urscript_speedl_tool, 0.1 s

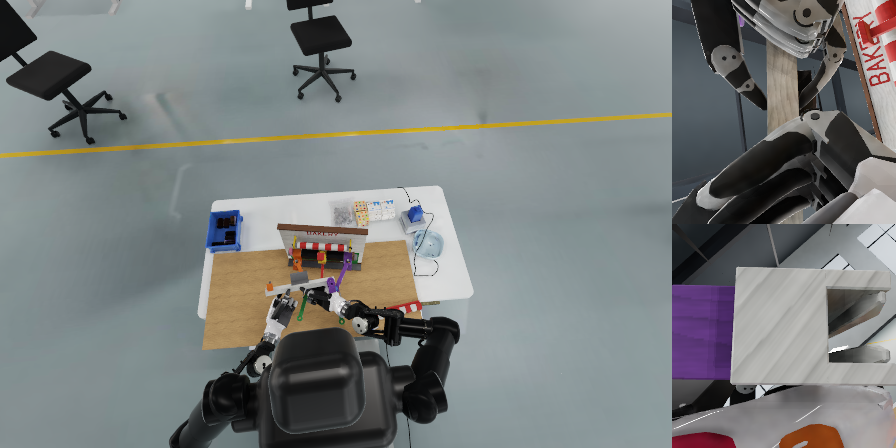R -120 1010 320, -90 -40 17, -15 65 74, 23, tips -25 122 188, -26 167 195, -32 130 140, -50 131 137, -69 135 136. L -160 1008 312, 40 -62 67, -21 65 73, 23, tips 25 125 189, 26 170 194, 33 132 138, 50 134 137, 68 137 134. Camera 1314, 0 87 49, 100 0 0

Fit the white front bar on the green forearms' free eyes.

speedl(in_tool([0.002, 0.003, -0.001, 0.00, 0.00, 0.00]), a=5) # right
rq_move(171) # right
set_thumb([0.000, 0.000, 0.000]) # right
set_index([0.000, 0.000, 0.000]) # right
set_middle([0.000, 0.000, 0.000]) # right
set_ring([0.000, 0.000, 0.000]) # right
set_little([0.000, 0.000, 0.000]) # right
speedl(in_tool([-0.001, 0.004, -0.002, 0.00, 0.00, 0.00]), a=5) # left
rq_move(255) # left
set_thumb([0.000, 0.000, 0.000]) # left
set_index([0.000, 0.000, 0.000]) # left
set_middle([0.000, 0.000, 0.000]) # left
set_ring([0.000, 0.000, 0.000]) # left
set_little([0.000, 0.000, 0.000]) # left
